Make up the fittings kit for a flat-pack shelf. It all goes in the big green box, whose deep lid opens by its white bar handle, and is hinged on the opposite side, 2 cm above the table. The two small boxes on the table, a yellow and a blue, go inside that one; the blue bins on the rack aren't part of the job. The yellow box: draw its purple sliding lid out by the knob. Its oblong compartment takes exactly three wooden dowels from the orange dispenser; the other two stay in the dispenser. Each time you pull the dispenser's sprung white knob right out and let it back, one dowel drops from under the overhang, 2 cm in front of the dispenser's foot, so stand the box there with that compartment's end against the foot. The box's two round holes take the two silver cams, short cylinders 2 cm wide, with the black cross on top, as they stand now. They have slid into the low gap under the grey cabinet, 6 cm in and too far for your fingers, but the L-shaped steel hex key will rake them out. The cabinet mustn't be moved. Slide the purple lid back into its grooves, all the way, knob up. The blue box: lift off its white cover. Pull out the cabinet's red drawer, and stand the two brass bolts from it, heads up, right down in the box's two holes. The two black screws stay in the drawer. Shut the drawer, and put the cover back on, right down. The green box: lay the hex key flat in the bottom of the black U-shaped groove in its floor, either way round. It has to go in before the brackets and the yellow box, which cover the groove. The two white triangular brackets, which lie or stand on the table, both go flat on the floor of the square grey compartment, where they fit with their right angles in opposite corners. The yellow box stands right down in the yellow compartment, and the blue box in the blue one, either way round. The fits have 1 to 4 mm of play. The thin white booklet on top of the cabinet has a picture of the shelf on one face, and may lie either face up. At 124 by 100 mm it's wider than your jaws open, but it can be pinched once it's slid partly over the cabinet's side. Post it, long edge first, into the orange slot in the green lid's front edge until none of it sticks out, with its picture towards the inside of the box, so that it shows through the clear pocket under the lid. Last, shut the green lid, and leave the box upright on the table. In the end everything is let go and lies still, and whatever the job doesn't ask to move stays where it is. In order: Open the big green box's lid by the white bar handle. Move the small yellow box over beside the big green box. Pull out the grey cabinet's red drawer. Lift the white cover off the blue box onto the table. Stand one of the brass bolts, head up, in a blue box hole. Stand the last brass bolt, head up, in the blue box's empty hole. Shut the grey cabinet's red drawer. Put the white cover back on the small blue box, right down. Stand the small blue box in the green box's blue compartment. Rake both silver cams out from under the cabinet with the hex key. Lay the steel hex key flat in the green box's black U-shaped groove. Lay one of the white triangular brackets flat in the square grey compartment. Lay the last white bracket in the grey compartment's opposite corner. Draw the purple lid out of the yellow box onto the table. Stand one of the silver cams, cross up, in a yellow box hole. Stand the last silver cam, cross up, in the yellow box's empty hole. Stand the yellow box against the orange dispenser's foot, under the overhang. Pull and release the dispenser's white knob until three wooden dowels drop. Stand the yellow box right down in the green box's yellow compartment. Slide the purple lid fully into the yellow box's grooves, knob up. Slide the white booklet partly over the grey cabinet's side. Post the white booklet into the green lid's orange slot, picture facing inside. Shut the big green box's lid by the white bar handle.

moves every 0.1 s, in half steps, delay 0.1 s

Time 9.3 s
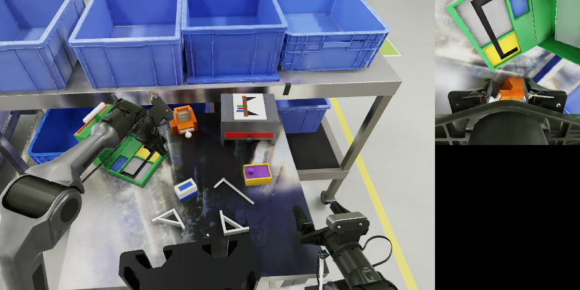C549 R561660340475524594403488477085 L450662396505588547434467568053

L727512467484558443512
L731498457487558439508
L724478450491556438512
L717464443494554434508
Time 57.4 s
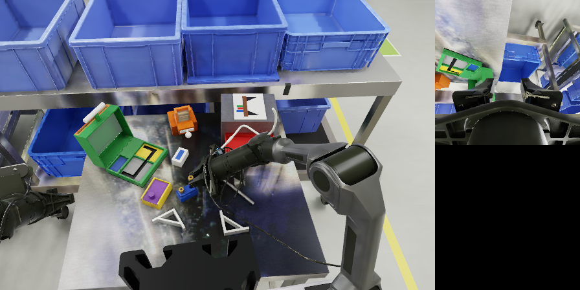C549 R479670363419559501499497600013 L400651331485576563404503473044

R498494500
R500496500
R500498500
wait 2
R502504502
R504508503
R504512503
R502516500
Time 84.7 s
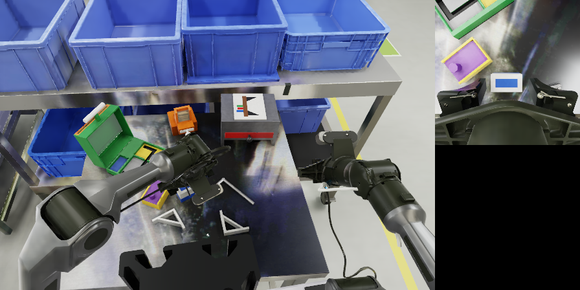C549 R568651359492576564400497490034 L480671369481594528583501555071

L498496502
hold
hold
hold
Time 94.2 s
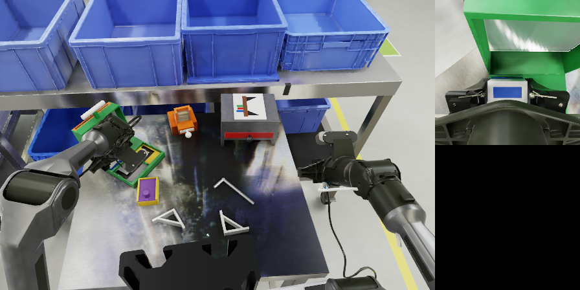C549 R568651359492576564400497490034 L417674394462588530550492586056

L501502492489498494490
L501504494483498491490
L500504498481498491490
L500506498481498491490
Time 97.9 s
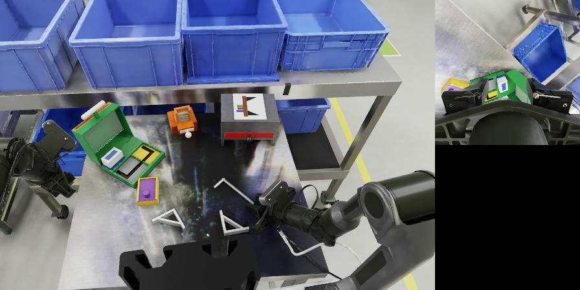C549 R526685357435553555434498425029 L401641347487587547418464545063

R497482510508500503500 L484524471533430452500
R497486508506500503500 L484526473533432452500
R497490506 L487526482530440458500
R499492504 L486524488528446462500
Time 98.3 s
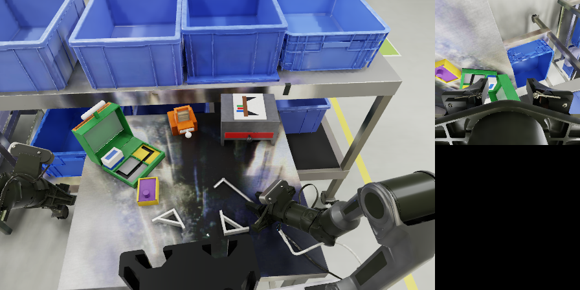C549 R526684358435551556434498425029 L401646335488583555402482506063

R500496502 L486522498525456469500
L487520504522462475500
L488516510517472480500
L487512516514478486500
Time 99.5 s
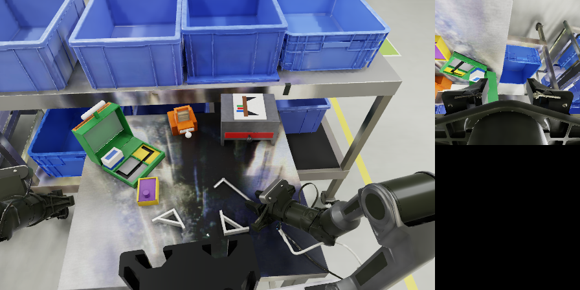C549 R526683358434550557434499425029 L401651330486577562403503474063

L499500506
hold
hold
hold
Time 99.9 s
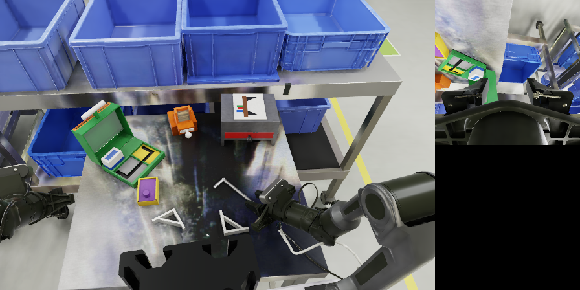C549 R526683358434550557434499425029 L400651331485576563404503473063

hold
R495508503
R493516505
R491520507502498500500
R493520507
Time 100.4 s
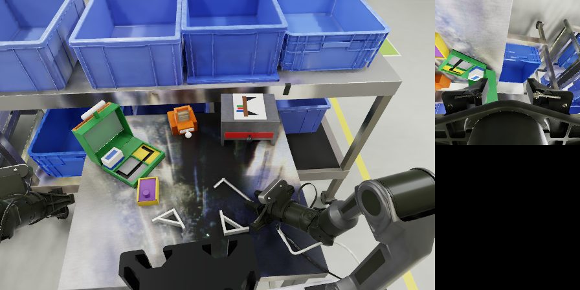C549 R525684359434550557434499425029 L400651331485576563404503473063

R495512505502500500487
R497506504500500500487
R498502500500500500493
hold
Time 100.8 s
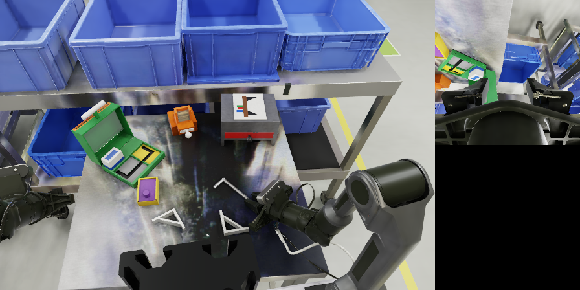C549 R525686360435549558434499425017 L400651331485576563404503473063

R498504498
R498504498
R498502498498498500484
R500500498500498500484
R500502498500500500494
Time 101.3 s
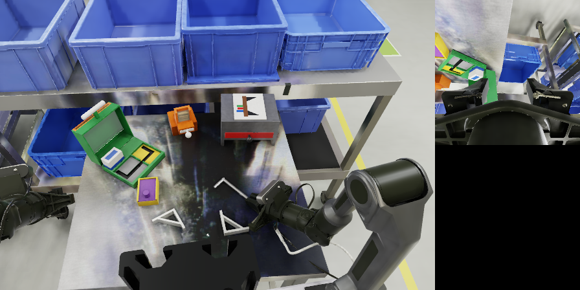C549 R524686360434549557434499425007 L400651331485576563404503473063

R498502498500500500494
R500500498500500500494
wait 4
R501486504
R503470509500504500494
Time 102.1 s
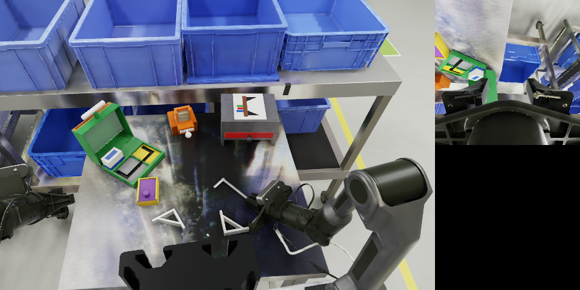C549 R524686360434549557434500425007 L400651331485576563404503473063

R511460532502516500494
R520458556506528501494
R538462583510544501494
R554468599510558499494
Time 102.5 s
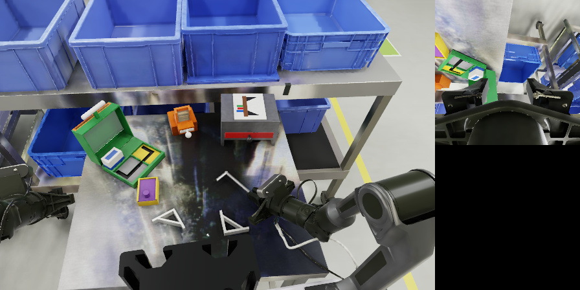C549 R527682364440549563428501431007 L400651331485576563404503473063

R567476597506566499494
R570486585500570500494
R566500560494562501494
R556506543490554502494
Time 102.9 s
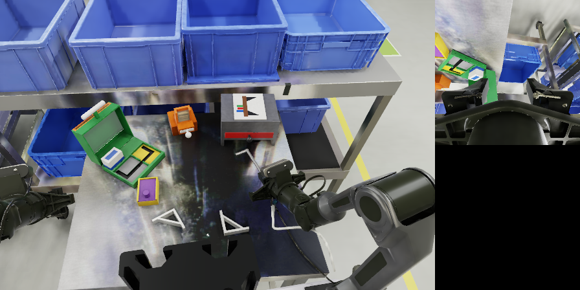C549 R538680378467548581408503460007 L400651331485576563404503473063

R541506526489542504494
R528506518491534505494
R515504510493522503494
R507500507495514503494
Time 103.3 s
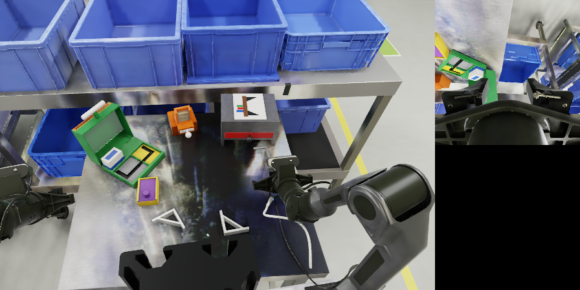C549 R546682381487553584401500485007 L400651331485576563404503473063

R499496506498506502494
R493494507
R491492507
R489492506
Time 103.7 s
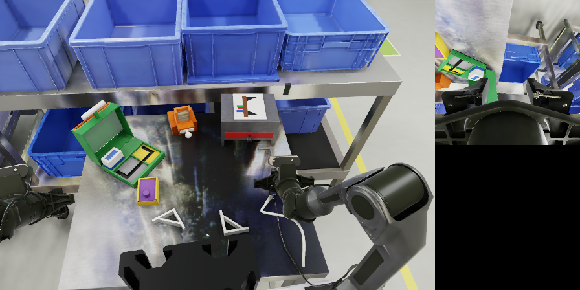C549 R548683381492555583400499491007 L400651331485576563404503473063

R489492504
R491494505
R493494503
R496496501
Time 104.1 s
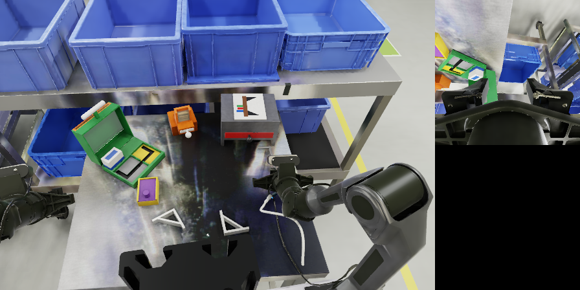C549 R547683381492555583400499491007 L400651331485576563404503473063

R496496501
hold
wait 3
R502504516504502501494
R503510535508502503494
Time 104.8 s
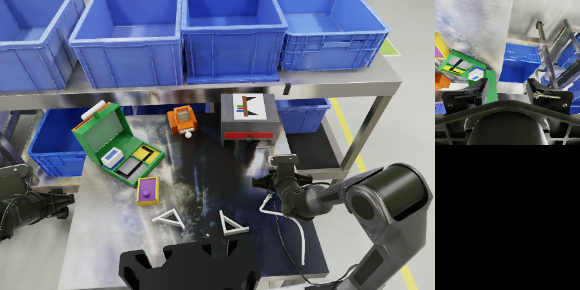C549 R546682382491554583401499489007 L400651331485576563404503473063

R502510557510502503494
R506508570510504503494
R507498578510504503494
R509492578508504501494
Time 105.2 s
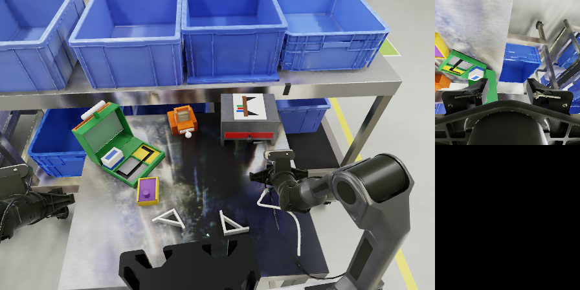C549 R545685390489552585401499488007 L400651331485576563404503473063

R509488576508504503494
R509490574506504503494
R508492566
R508492558
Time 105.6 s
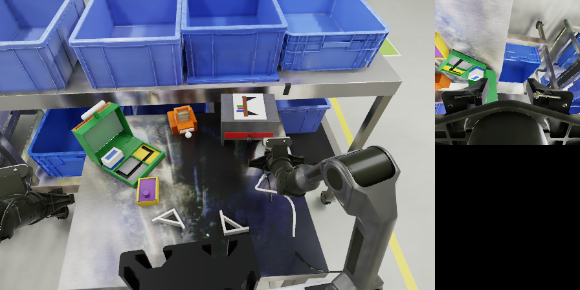C549 R545684402489549587401499489007 L400651331485576563404503473063

R497492536
R485490520
R471490508
R457490504
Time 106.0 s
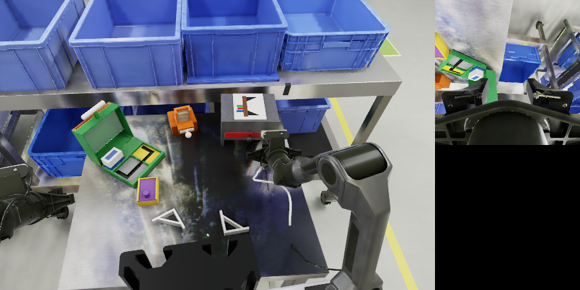C549 R544684408490549587401499489007 L400651331485576563404503473063

R455488501
R462488500504502503494
R480490485
R492492471502502502494
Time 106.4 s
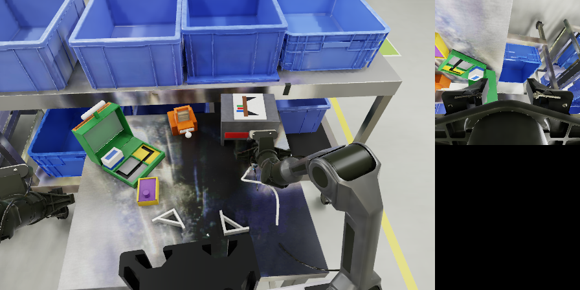C549 R535684408489549586401499488007 L400651331485576563404503473063

R504492448500502502494
R509492428498504502494
R510488421498504502494
R510488419498504502494
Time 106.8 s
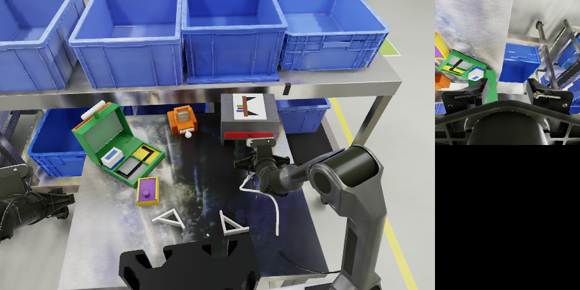C549 R534686399489552585401499487007 L400651331485576563404503473063

R506490418498504500494
R502492417498502500494
R483492427496498499494
R467492436496496499494
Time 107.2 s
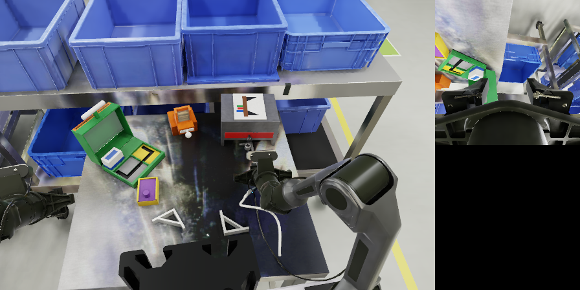C549 R532684385488554583401499487007 L400651331485576563404503473063

R449492446494494499494
R441494451494492499494
R436496456492490499494
R431492461492490501494
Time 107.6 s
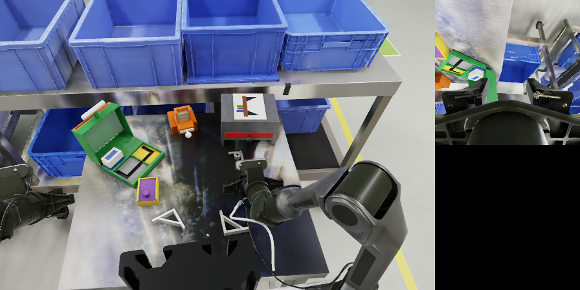C549 R523683377484556581402499482007 L400651331485576563404503473063

R438494467494490501494
R448496470494490501494
R482500487496496499494
R508504501498502500494
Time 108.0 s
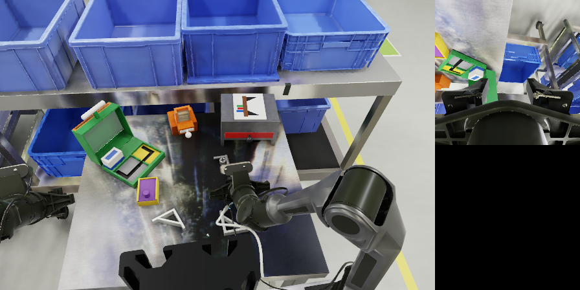C549 R514682372480558579403498477007 L400651331485576563404503473063

R549508521502508500494
R579508540506514501494
R595510544508518499494
R593508542508516499494
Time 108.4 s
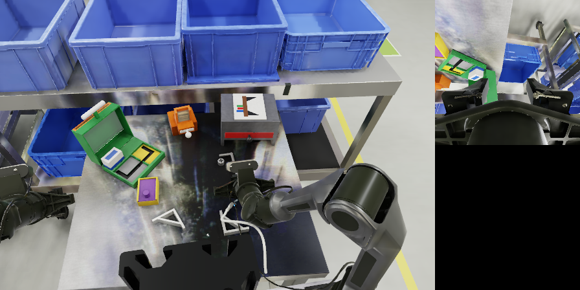C549 R520682376483557581402498481007 L400651331485576563404503473063

R572508531506514499494
R557510523504510499494
R537510512502506498494
R524510504
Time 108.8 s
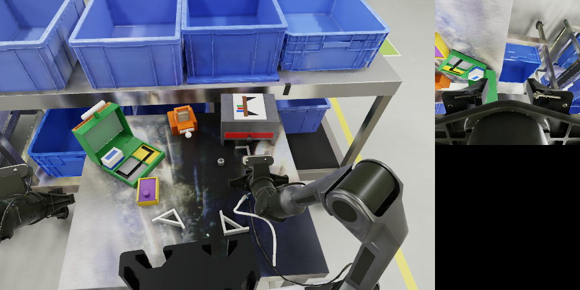C549 R530682381489554584401498488007 L400651331485576563404503473063

R516510498
R515510496
R515510496
R514510498
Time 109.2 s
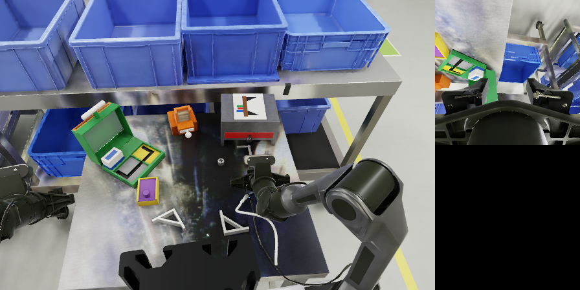C549 R531682382489553584401498488007 L400651331485576563404503473063

R512506498
R508504499
R504502501
hold
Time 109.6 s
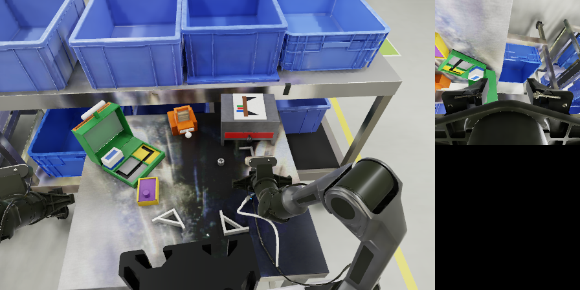C549 R532683381490554584401499489007 L400651331485576563404503473063

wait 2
R499502520502502500494
R500504538506502501494
R497498562508502503494
R493490576510500503494
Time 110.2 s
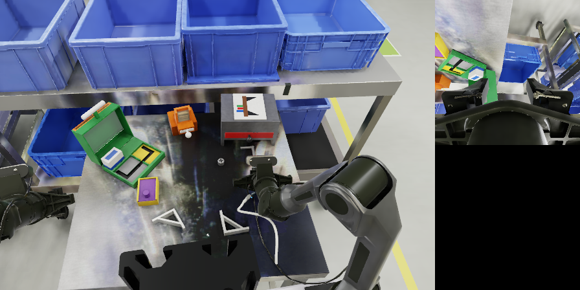C549 R533685384492553584400500490007 L400651331485576563404503473063

R492486580510500503494
R490486579508500503494
R489486577506498503494
R489482577
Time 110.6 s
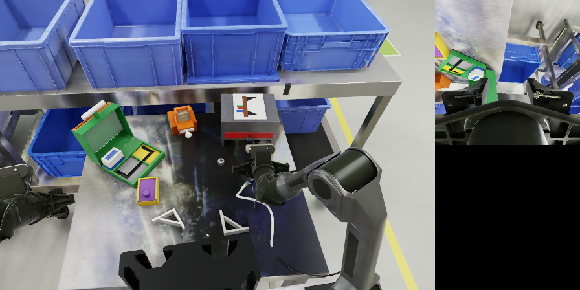C549 R533685397492550587400500491007 L400651331485576563404503473063

R490480565
R490480555504498503494
R473480532
R457480518
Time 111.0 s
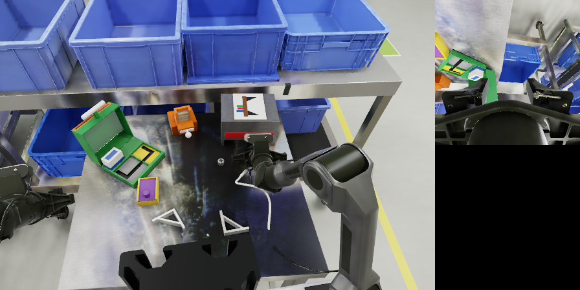C549 R533686406492549587400499491007 L400651331485576563404503473063

R442478508504496503494
R433476502503496505494
R439474499501496504494
R450474499
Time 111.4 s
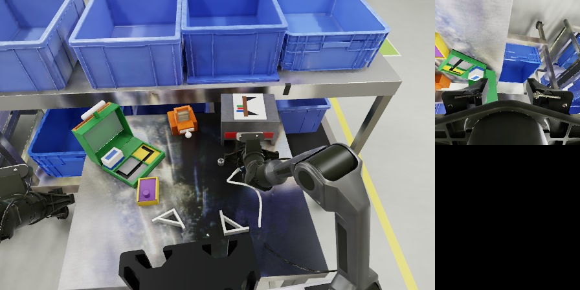C549 R526686408492549587400499491007 L400651331485576563404503473063

R467476477499498504494
R476480454497498504494
R484480431495496503494
R488478417493496503494
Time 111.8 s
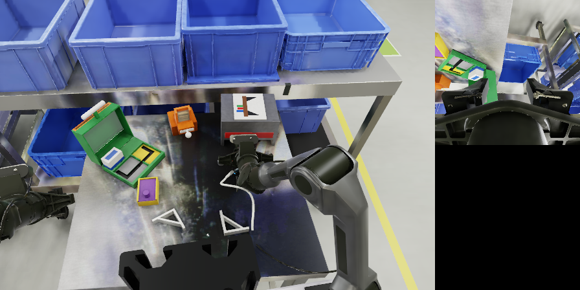C549 R523686403492551586400499491007 L400651331485576563404503473063

R491480414493496503494
R491482412493498503494
R491486412494498501494
R491486410492498501494
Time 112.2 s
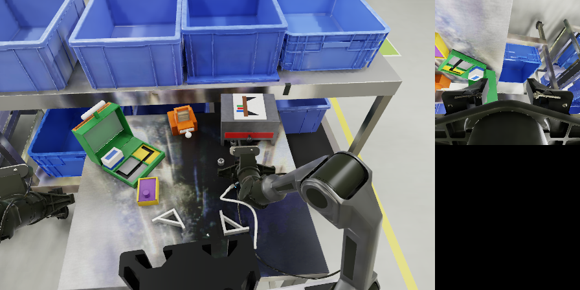C549 R522685389491554583401499490007 L400651331485576563404503473063

R493488412492498501494
R495490414492496501494
R498492431494498501494
R500492447
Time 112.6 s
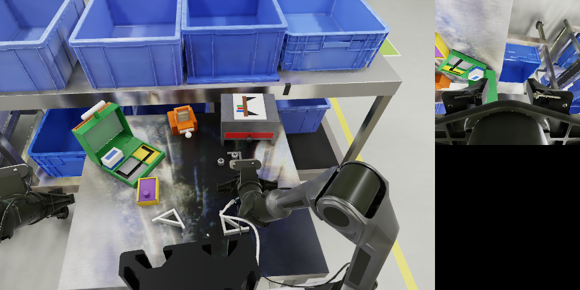C549 R522684376491558581401499490007 L400651331485576563404503473063

R498492469
R494494483
R493496491
R493498493
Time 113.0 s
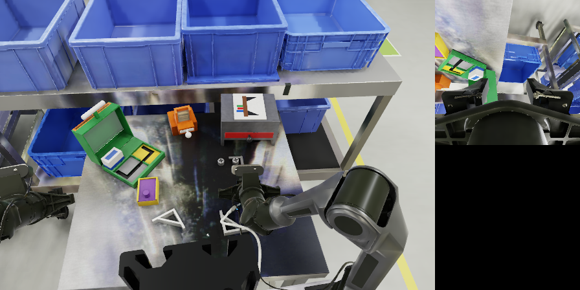C549 R523683371492558581400499491007 L400651331485576563404503473063

R491498493
R491498493
R493500493
R495502495
R497502495
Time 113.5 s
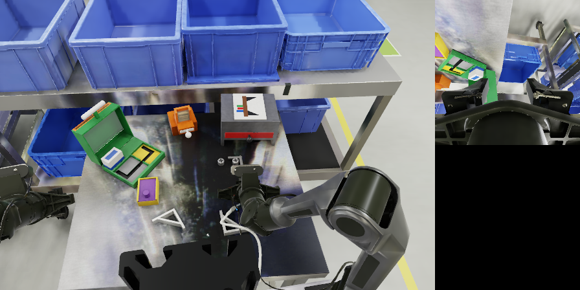C549 R523682371491558581401499490007 L400651331485576563404503473063

R496502497
R498502498
hold
hold
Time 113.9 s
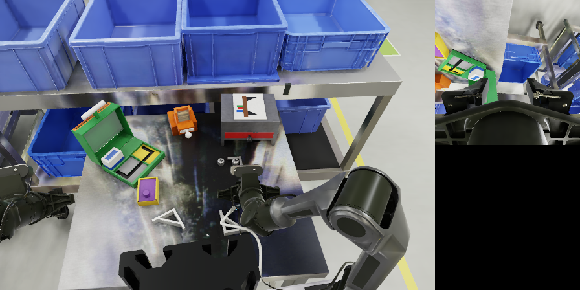C549 R522682371491558581401499489007 L400651331485576563404503473063

hold
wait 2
R501490508
R500480514
R480462513502496502494
